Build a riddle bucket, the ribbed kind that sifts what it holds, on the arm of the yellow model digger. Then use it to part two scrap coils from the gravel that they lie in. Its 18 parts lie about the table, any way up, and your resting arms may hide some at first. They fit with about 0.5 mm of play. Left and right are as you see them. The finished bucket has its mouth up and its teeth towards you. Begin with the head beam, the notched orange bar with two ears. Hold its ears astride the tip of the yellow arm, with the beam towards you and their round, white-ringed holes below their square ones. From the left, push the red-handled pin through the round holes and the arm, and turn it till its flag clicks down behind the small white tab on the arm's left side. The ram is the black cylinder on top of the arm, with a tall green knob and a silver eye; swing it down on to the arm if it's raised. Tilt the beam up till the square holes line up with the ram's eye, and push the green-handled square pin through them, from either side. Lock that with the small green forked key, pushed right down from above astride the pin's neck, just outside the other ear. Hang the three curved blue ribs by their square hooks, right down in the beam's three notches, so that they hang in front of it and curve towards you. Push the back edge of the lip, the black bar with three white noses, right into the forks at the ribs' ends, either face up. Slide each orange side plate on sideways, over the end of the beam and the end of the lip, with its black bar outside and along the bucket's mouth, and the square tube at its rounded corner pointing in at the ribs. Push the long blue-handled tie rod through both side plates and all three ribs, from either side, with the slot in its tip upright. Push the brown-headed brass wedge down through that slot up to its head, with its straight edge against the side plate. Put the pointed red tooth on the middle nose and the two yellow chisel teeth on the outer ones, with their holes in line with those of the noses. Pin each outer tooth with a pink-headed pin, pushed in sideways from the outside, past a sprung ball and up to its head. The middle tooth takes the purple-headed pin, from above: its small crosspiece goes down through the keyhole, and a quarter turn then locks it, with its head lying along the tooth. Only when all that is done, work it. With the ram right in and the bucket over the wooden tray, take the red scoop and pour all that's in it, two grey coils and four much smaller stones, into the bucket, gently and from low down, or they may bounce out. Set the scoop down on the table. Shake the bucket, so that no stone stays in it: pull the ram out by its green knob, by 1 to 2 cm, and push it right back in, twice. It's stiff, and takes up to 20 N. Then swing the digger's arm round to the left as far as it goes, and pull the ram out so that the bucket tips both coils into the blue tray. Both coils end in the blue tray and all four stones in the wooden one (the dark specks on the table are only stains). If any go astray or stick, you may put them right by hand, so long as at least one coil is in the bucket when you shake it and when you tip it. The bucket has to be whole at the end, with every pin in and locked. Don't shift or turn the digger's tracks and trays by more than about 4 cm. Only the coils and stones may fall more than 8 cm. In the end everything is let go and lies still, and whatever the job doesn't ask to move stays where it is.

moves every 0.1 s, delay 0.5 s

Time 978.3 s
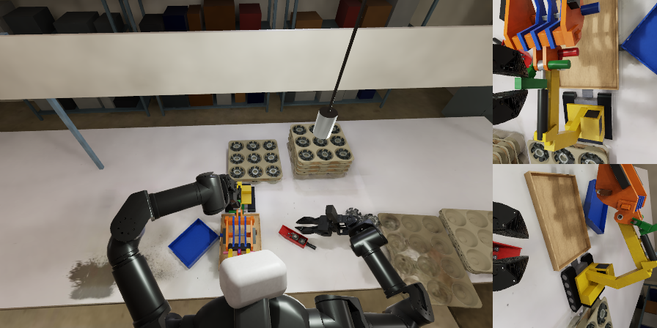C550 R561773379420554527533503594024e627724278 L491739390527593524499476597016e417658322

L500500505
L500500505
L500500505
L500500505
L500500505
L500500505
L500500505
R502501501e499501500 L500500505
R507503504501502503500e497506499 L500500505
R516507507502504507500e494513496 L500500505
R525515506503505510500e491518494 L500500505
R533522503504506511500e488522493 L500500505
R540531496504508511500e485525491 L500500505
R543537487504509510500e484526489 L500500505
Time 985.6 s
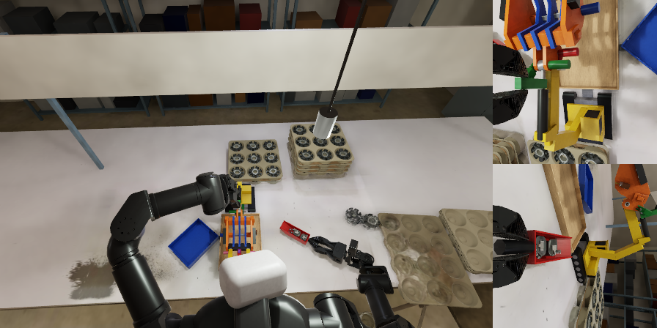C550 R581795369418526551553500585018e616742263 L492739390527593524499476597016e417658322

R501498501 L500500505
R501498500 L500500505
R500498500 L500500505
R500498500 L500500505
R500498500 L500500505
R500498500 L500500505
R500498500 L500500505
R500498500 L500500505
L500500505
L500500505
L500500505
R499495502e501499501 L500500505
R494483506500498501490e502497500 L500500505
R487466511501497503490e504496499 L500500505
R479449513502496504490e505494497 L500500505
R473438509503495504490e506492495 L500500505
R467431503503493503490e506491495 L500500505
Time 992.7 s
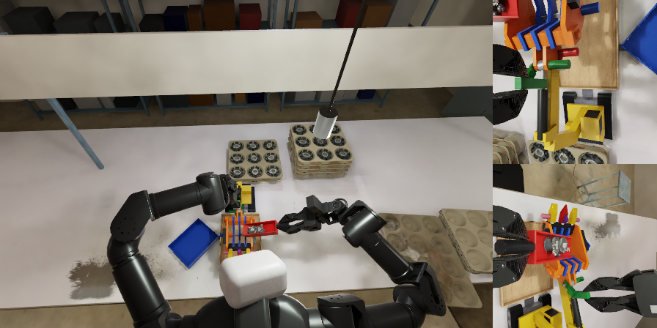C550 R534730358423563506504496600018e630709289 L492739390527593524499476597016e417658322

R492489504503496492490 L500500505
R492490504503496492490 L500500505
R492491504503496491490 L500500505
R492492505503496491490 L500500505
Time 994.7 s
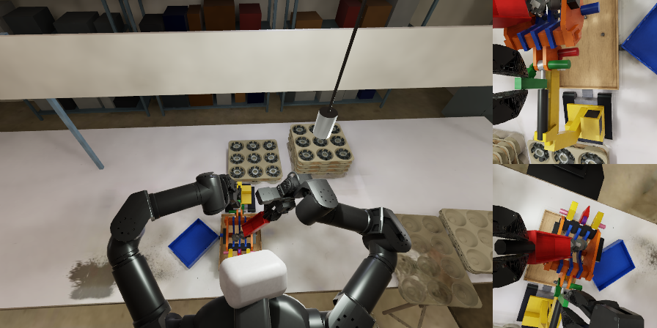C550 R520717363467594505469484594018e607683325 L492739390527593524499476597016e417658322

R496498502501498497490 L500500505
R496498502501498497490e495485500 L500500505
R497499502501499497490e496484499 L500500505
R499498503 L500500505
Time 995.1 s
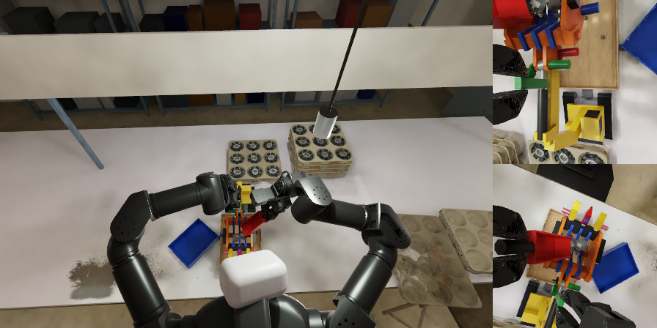C550 R518717363471596506464484592018e605677326 L492739390527593524499476597016e417658322

R497498502501499498490 L500500506
R496498502501498498490 L500500505
R496498502502497497490 L500500505
R497499502502498497490e495487499 L500500505
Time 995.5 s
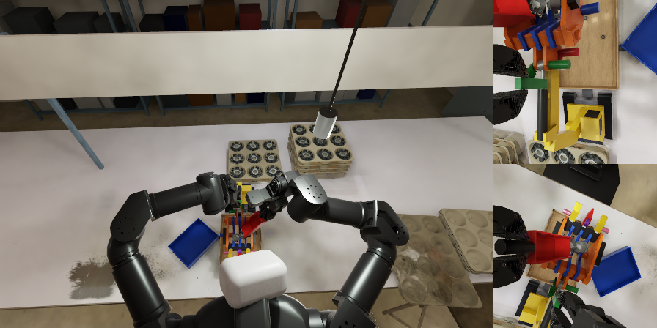C550 R516716363475597506460484590018e602674326 L492739390527593524499476597016e417658322

R496499501501498497490e494485499 L500500505
R498498503 L500500505
R499499503 L500500505
R500499502 L500500505
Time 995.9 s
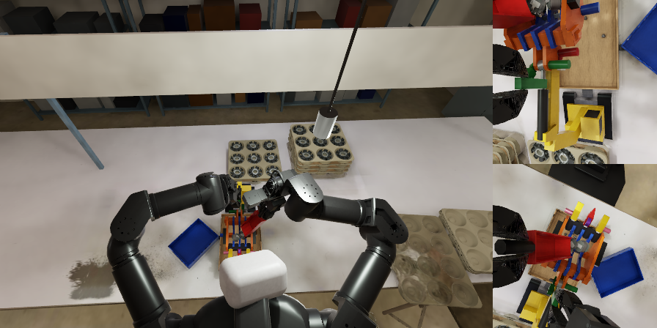C550 R515715363478597507457484589018e600671327 L492739390527593524499476597016e417658322

L500500505
L500500505
L500500505
L500500505
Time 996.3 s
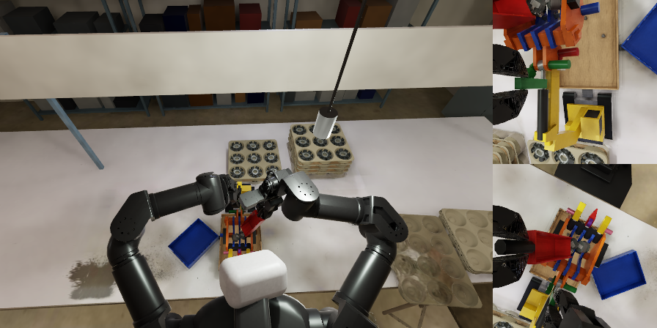C550 R514715364481598508454484587018e598667327 L492739390527593524499476597016e417658322

L500500505
L500500505
L500500505
L500500505
L500500505
L500500505
L500500505
L500500505
L500500505
L500500505
L500500505
R500489500e498494499 L500500505
R500467500e495483496 L500500505
R499459500e494480495 L499500505
R499474501e496488497 L500500505
R499492500 L500500505
L500500505
L500500505
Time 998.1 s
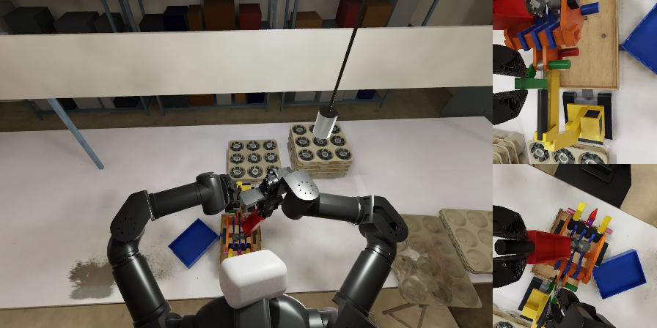C550 R514712364482598507455485588018e598666326 L492739390527593524499476597016e417658322

L499500505
L499500505
L500500505
L500500505
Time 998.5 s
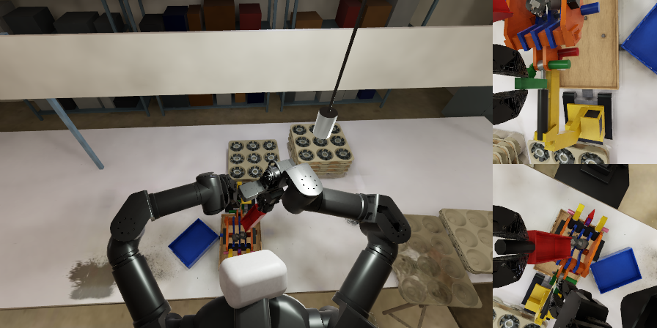C550 R514704364481598508455484588018e598662325 L492739390527593524499476597016e417658322

L499500505
L499500505
L500500505
L500500505
L499500505
L499500505
R505500506500500503490e507507499 L500500505
R519502521500501510490e524526495 L500500505
R543508540500505517490e544547485 L500500505
R569516549501510519490e554558471 L499500505
R589524545502514516490e553554459 L499500505
R590526532503513510490e543541455 L500500505
R565521517502510505490e526524467 L500500505
R528510506501505502490e510510485 L499500505
R505503502 L499500505
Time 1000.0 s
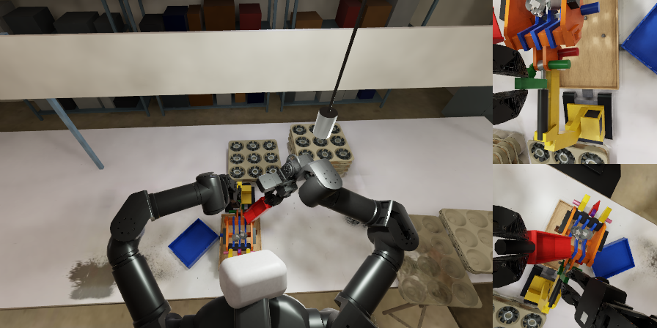C550 R525704374466594509459476588018e608672321 L492739390527593524499476597016e417658322

R500501501 L500500505
L500500505
L499500505
L500500505
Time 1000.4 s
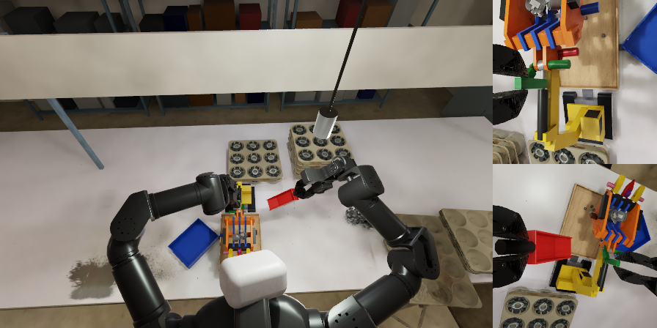C550 R553712386457588518476469592018e623687308 L492739390527593524499476597016e417658322

L500500505
L500500505
L499500505
L499500505
L500500505
L500500505
L499500505
L499500505
R499501500e499501501 L500500505
R497504502499499501490e498503503 L500500505
R494509503498498503490e497507504 L499500505
R490514504497497506490e497512505 L499500505
R488519505497497508490e496517506 L500500505
R487524506496497509490e495521506 L500500505
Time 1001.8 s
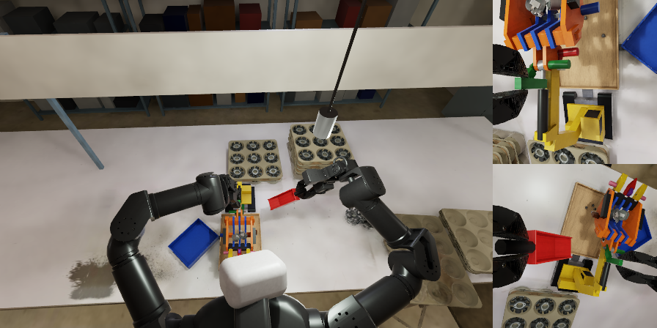C550 R554712387456588519477469592018e623688307 L492739390527593524499476597016e417658322

R486528506495496511490e494525506 L499500505
R485531506495497513490e493529505 L499500505
R487535506494499515490e493533502 L500500505
R488538505494500516490e493536499 L500500505
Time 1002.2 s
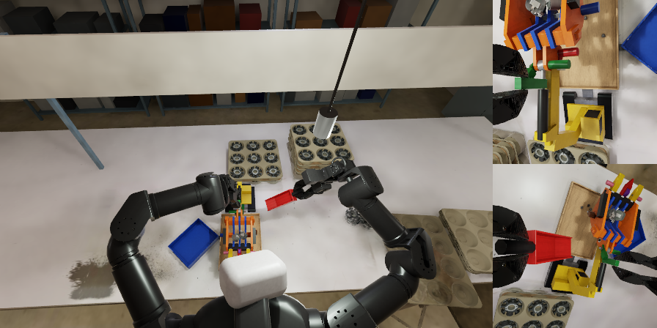C550 R551716388451586516475469592018e623691308 L492739390527593524499476597016e417658322

R492542504493501517490e492539495 L499500505
R495544502493503518490e492541491 L499500505
R501547501493506519490e492542485 L500500505
R507550499493508519490e493541480 L500500505
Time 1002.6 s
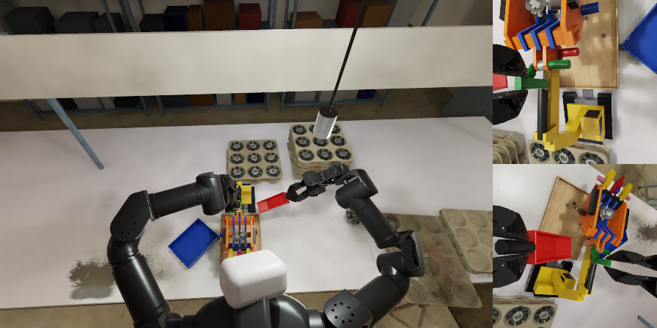C550 R545727391438578509475470592018e620702310 L492739390527593524499476597016e417658322

R513553496493510518490e493540475 L499500505
R519555493492513517490e493538471 L499500505
R525556489492515516490e493535467 L500500505
R532557484493516515490e493532464 L500500505
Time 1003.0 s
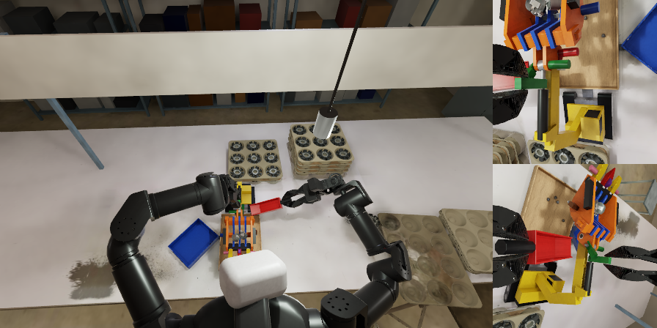C550 R542742392421561505484472595018e618717307 L492739390527593524499476597016e417658322

R536556480493516513490e493527463 L499500505
R539556476493517510490e493523462 L499500505
R540552474494517508490e494519462 L500500505
R540548471494516506490e495514464 L500500505
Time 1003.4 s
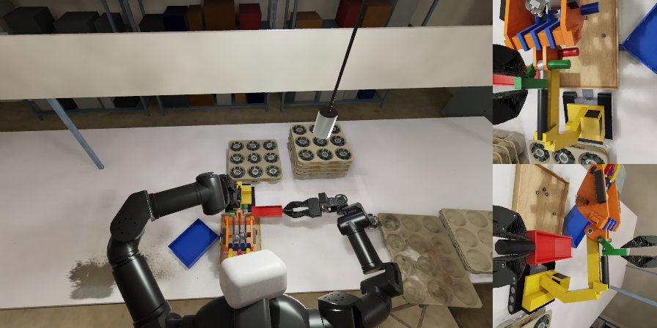C550 R548762391410541513505479598018e615732297 L492739390527593524499476597016e417658322

R538542470494515505490e496510467 L499500505
R534536471495513503490e496508470 L499500505
R528529474496511502490e496505476 L500500505
R521520480497508501490e498503482 L500500505
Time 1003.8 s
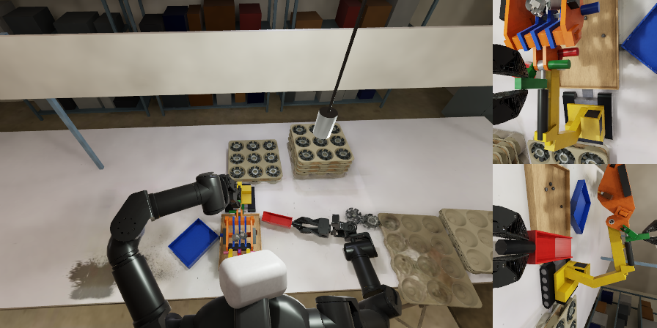C550 R562783384409527531529489595018e613742283 L492739390527593524499476597016e417658322

R513512488498505501490e498502490 L499500505
R505505496e499501497 L499500505
L500500505
L500500505
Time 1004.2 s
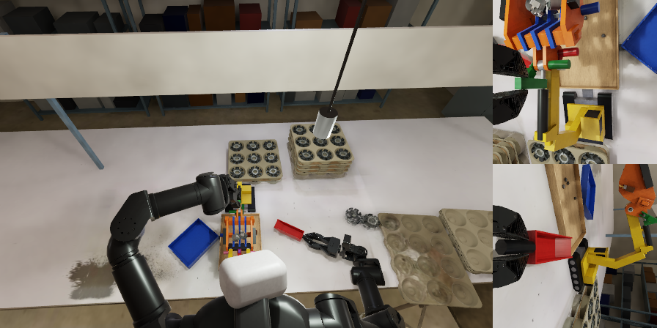C550 R577799374415525546547498588018e611746271 L492739390527593524499476597016e417658322

L499500505
L499500505
L500500505
L500500505
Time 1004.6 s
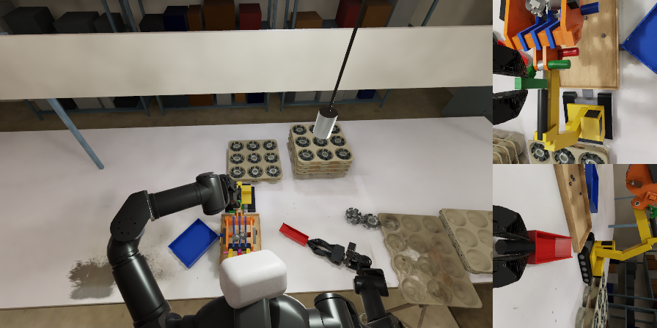C550 R582803370418526551553500585018e611747267 L492739390527593524499476597016e417658322

L499500505
L499500505
L500500505
L500500505
L499500505
L499500505
L500500505
R500502499 L500500505
R500504499 L499500505
R499505499 L499500505
R499505500 L500500505
R499505500 L500500505
R499505500 L499500505
R499503499 L499500505
R499503499 L500500505
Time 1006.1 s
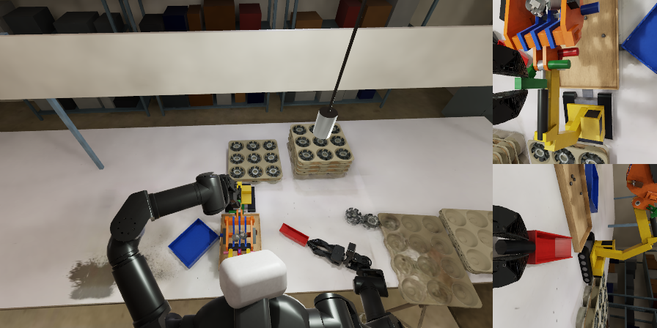C550 R582804369418525551553500585018e610747267 L492739390527593524499476597016e417658322

R499504499 L500500505
R499506499 L499500505
R499505500 L499500505
R499505500 L499500505
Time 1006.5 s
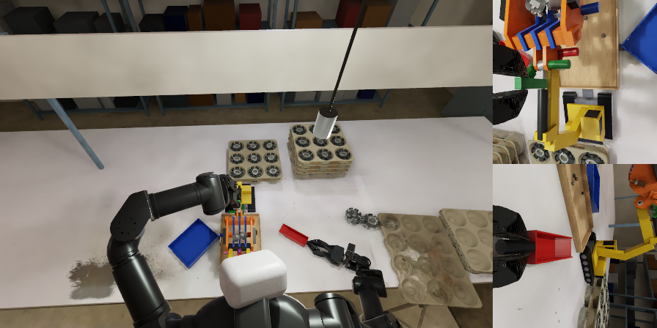C550 R582805370418525551553500585018e609748269 L492739390527593524499476597016e417658322

R499505500 L500500505
R499505499 L500500505
R499502499 L499500505
L499500505
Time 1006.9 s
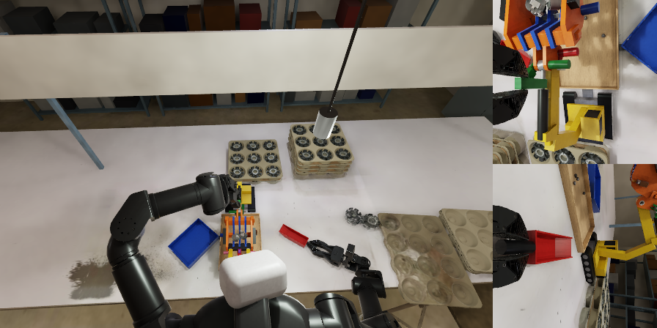C550 R582807369418525551553500585018e609749270 L492739390527593524499476597016e417658322

L499500505
L500500505
L500500505
L499500505
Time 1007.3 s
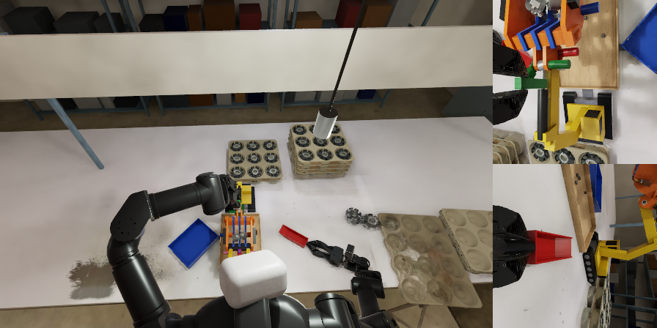C550 R582808370418525551553500585018e608749271 L492739390527593524499476597016e417658322

L499500505
L499500505
L500500505
L500500505
L499500505
L499500505
L500500505
R500500500500500500521 L500500505
R500500500500500500521 L499500505
R500500500500500500519 L499500505
R500500500500500500508 L499500505
L500500505
L500500505
L499500505
L499500505
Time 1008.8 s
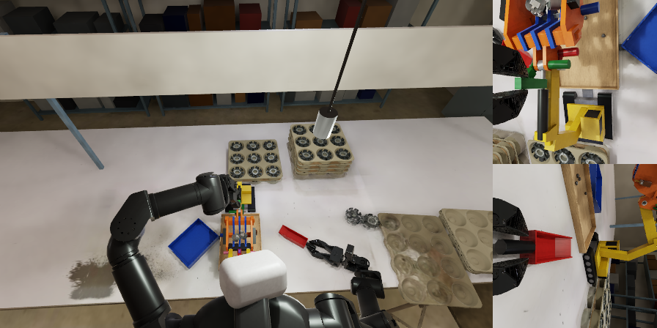C550 R582808369418525551553500585033e608749271 L492739390527593524499476597016e417658322

L499500505
L500500505
L500500505
L499500505
L499500505
L500500505
L500500505
L499500505
L499500505
L499500505
L499500505
L500500505
L500500505
R507499496e504497499 L499500505
R519495487e511491495 L499500505
R523494484e514488494 L499500505
R513498490e508493496 L499500505
R502501496 L500500505
R499501499 L500500505
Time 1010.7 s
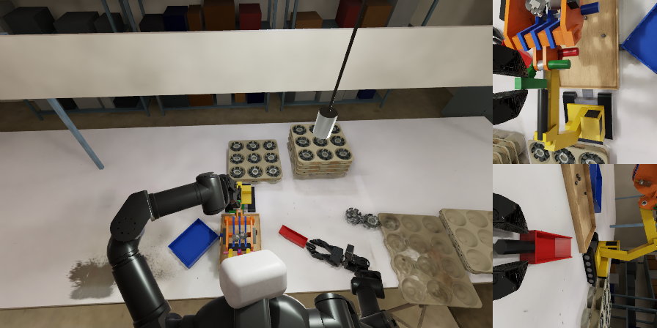C550 R582808369418525551553500585038e608749271 L492739390527593524499476597016e417658322

L499500505
L499500505
L499500505
L500500505
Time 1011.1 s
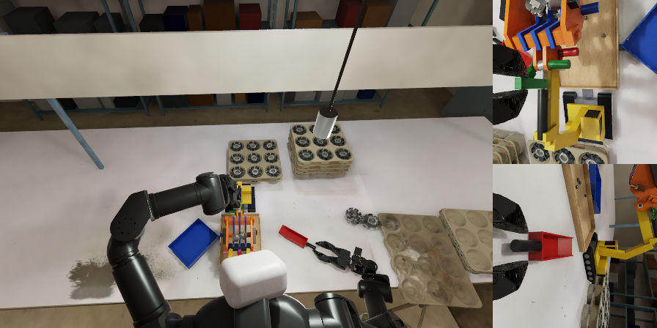C550 R588806365418525551553500585038e611746269 L492739390527593524499476597016e417658322

L500500505
L499500505
L499500505
L499500505
L499500505
L499500505
L500500505
L500499503
L499499501500499500490
L500499499
L500499498498500500490
L500498496
L500499495498500500490
L500499495
L500499494
L500499493498500500490
